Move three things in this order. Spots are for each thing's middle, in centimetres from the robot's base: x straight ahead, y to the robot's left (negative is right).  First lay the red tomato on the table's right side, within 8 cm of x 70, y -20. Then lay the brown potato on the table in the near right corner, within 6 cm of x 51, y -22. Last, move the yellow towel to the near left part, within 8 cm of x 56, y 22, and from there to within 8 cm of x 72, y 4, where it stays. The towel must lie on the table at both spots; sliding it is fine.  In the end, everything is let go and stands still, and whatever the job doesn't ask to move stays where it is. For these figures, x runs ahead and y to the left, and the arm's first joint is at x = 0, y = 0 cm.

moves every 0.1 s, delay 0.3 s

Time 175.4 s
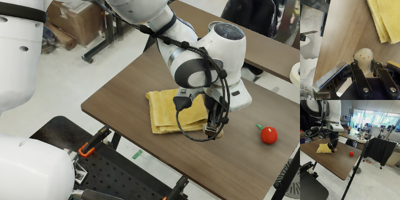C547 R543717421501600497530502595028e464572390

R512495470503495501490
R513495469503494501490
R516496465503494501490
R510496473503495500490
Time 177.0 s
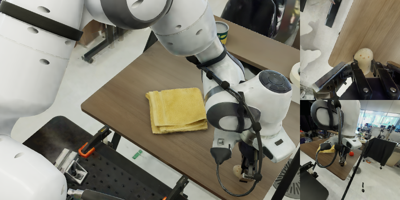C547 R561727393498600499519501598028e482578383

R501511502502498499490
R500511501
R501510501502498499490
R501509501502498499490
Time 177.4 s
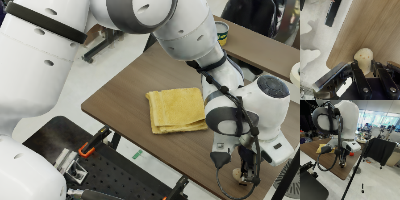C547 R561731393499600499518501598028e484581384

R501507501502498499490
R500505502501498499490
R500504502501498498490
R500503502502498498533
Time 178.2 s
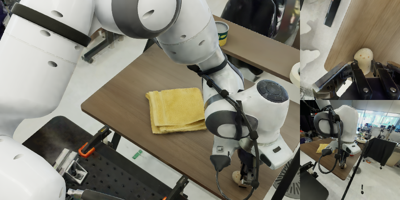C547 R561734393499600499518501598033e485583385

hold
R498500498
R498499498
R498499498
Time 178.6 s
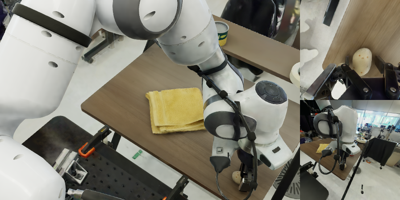C547 R562734394500600500517500599060e485583385

R498499499
R498498500
R499498501
R499498501
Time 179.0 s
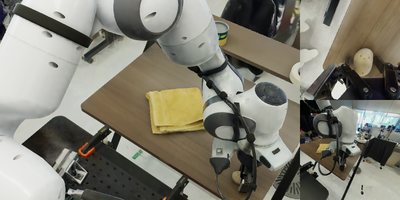C547 R562735393500600500517500599060e486583384

R499498501
R499498501
R499498501
R499498501
R499498501
R499498500
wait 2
R499486500
R500472500
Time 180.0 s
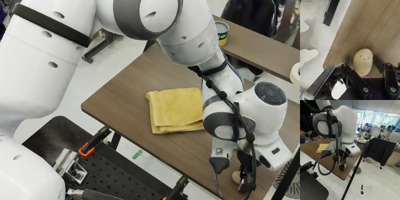C547 R561734394500600501517499599060e486583384

R496452505499498500500
R491437509499496501500
R480445520499496502500
R472459528499497503500
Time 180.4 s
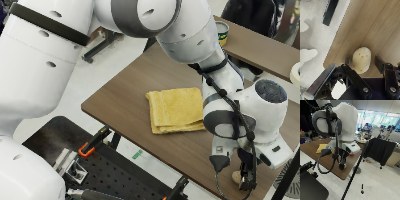C547 R562731394501600501517498599060e484580383

R467475532498498503500
R475488520497499502500
R477495519496499502500
R478497521496499502500
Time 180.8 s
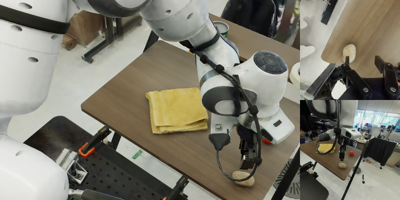C547 R559716402502600503511496599060e476570381

R477496527496498501500
R482496521497499501500
R481495524497499501500
R480495526497499501500
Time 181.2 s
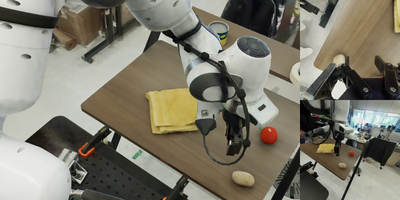C547 R551714411501600503508497600060e471568383

R478494530497498501500
R483495523497499501500
R482495526497499501500
R482495529497499501500
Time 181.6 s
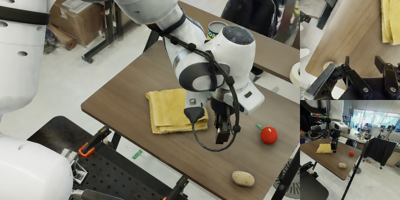C547 R544713420501600503505497600060e466568385

R480495534497498501500
R485496527497499501500
R484497529497499501500
R483497531497499501500
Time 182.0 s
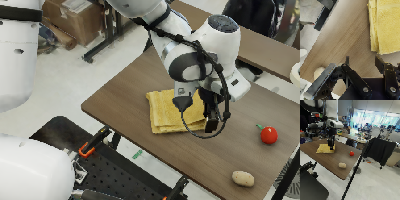C547 R537712428501600503502497600060e462567386

R481497536497498501500
R486499529497499501500
R486500529496499501500
R488501527496499501500
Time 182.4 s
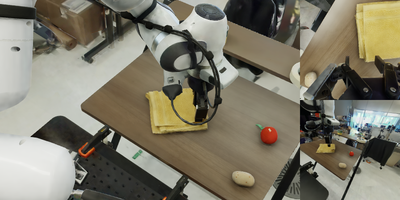C547 R531711437501600503499497600060e458567388

R489502527496499500500
R490504526496499500500
R493505522495500500500
R496506518495500500500
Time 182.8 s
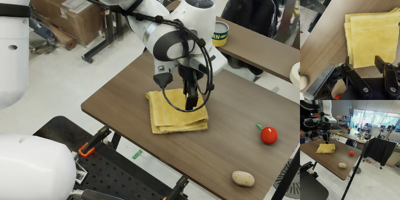C547 R525709446500600504496496600060e455567389

R498506515495500499500
R500506512496500499500
R500506511496501499500
R500506510496501500500
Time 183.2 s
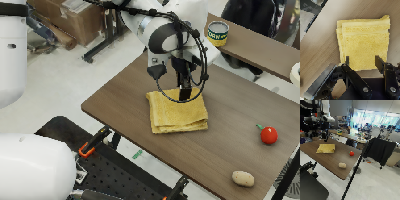C547 R521708452499600504494496600060e453568390

R500506511496501500500
R499506511495501500500
R501506508495501499500
R502507506495501499500
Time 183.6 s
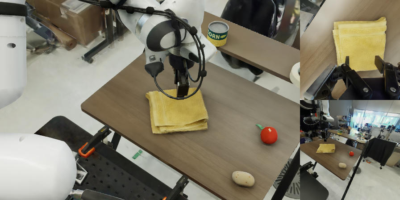C547 R519708455499600504493496600060e452569391

R504507504496501499500
R505507502496501499500
R505506502496501499500
R505506502496501499500
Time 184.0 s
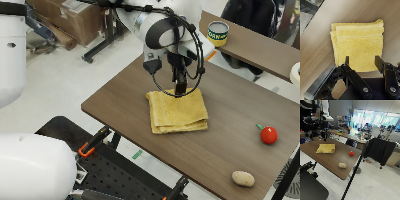C547 R518708457499600504492496600060e452569391

R505505502496501500500
R505504502497501500500
R505502501
R503500500
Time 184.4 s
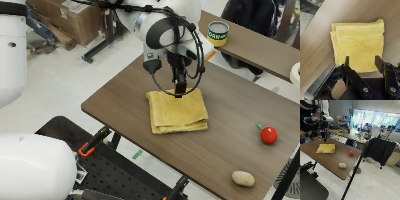C547 R518709457499600502493498600060e452570392

hold
R499498499
R498498499
R498498499
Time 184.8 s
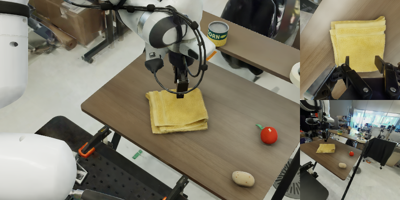C547 R520710458500600500493500600060e452572394

R498498499
R498498499
R498498499
R498499499
R498499498
R499499498
R499499498
R499499498
R498499498
R498499499
R499499499
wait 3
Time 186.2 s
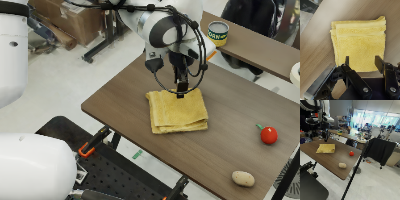C547 R519710457500600500493500600060e452572394

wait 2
R500513501
R500526501
R500540502
R503552503
R507554505
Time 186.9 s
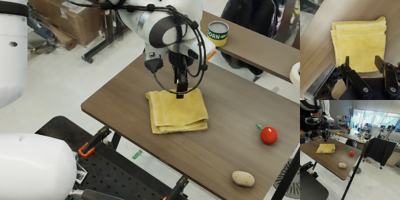C547 R519710457499600500494500600060e452572394

R509552507
R511548510502499498500
R511539512503499498500
R510533512503499499500
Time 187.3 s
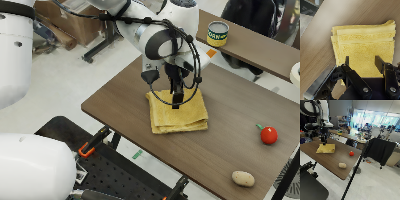C547 R516720455498600498495502600060e453577397

R510525512503498499500
R510520511503498499500
R509518510503499499500
R508519509
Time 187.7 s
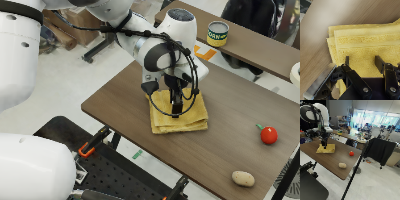C547 R517729455499600498495502600060e455583400

R498518512
R488518516
R474518522
R463518525
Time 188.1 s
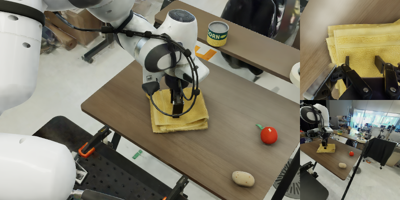C547 R517730455499600498495502600060e455584401

R467517522
R464517521
R465517519
R472517515
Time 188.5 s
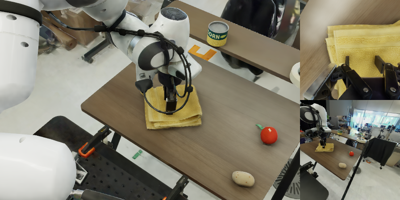C547 R511730460499600499493500600060e452584401

R474516514
R477516512
R480516511
R483516510
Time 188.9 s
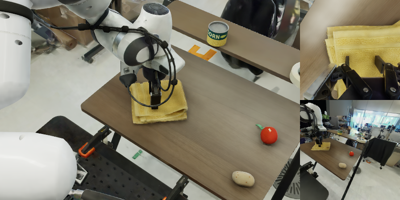C547 R500730465499600500492500600060e447584402

R486516508
R489516507
R491516506
R492516506
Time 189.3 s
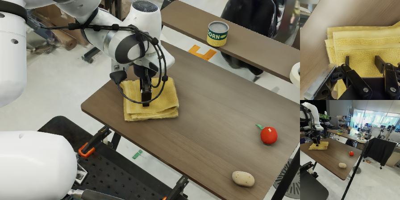C547 R493730468499600499492500600060e443584402

R492516507
R491516507
R493516507
R495516506
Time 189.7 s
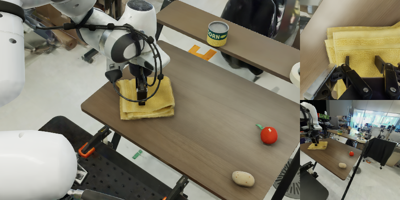C547 R490731469499600499493501600060e442584403

R498516505
R500516504
R501516504
R501515504
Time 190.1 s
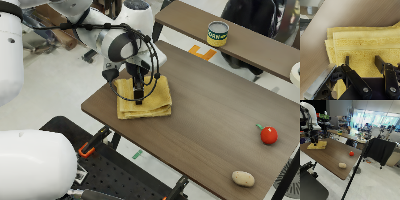C547 R488731470499600499493501600060e441584403

R501514504
R501514504
R501514504
R514514503
R526514503
R541514503
R554514502
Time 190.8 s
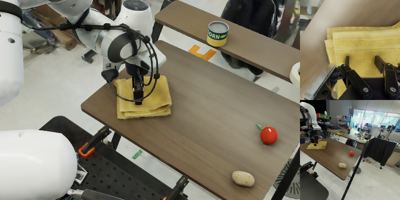C547 R488731470499600500493500600060e441584403

R554515501
R555514500
R553514500
R547513500498497500500
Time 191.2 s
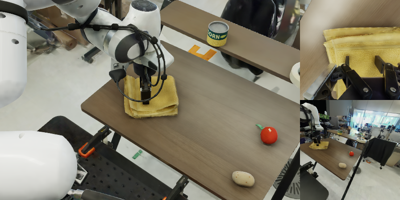C547 R496731471500600501495499600060e444586403

R548512501498497500500
R551512501498497500500
R547512500498496500500
R550512500498496500500
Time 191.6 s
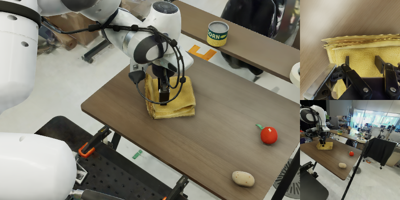C547 R510732470500600502497498600060e451589404

R552511500498497500500
R548511500498497500500
R549511500499497500500
R551511500499496500500
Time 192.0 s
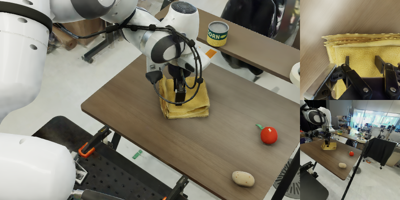C547 R522732470500600501496499600060e458593404

R545511500498496500500
R538511500498497500500
R528511501498497500500
R520511501498496500500
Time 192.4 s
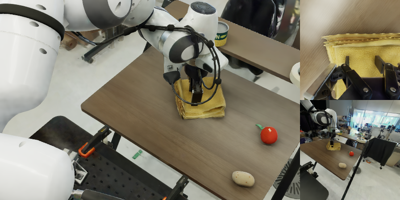C547 R535732470500600502496498600060e464597403

R514499501498496500500
R511487500498496500500
R506468496499497500529
R502450494499497500529
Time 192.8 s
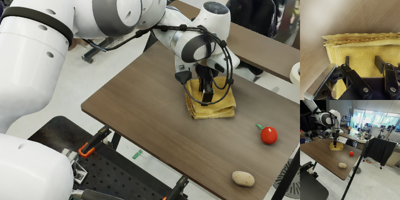C547 R541732470500600502496498600060e468600403

R492439485499497501526
R481435475498497502516
R476445470498498502506
R475457469498498502500
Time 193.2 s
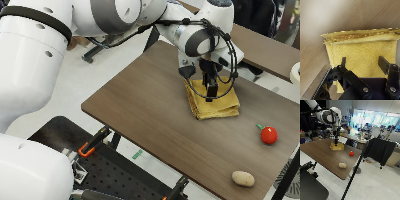C547 R544725471501600502496498600078e468597402

R480474474498497502500
R487486480499497502500
R493493485499497501500
R498496489
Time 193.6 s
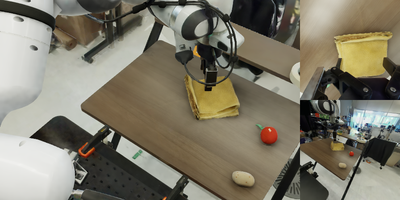C547 R540710467501600501496499600089e463584399

R500497492
R501496495
R501496496
R501496498
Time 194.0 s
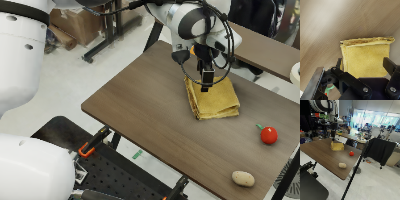C547 R537708463499600501496499600089e461580397

R500497499
R500499500
hold
R501501501
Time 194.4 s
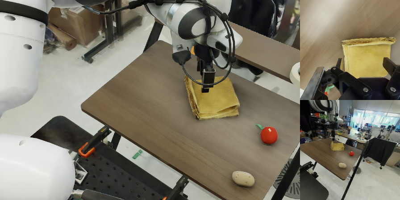C547 R537707462499600500493500600089e461579396

R502502501
R502501501
R501501501
hold
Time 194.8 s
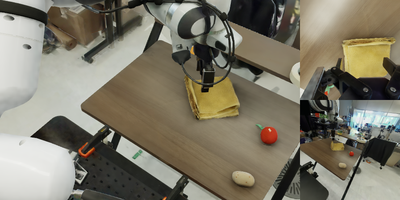C547 R537707462500600500493500600089e461579396

hold
hold
hold
hold
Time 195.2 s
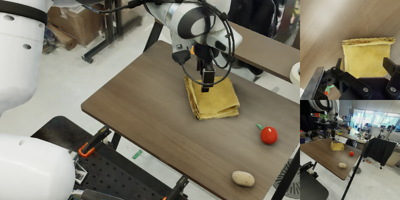C547 R537707462500600500493500600089e461579396

hold
hold
hold
hold
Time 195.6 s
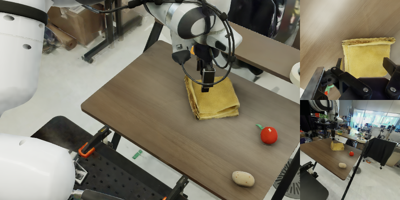C547 R537707462500600500493500600089e461579396

hold
hold
hold
hold
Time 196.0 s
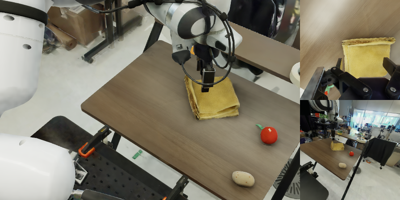C547 R537707462500600500493500600089e461579396

done
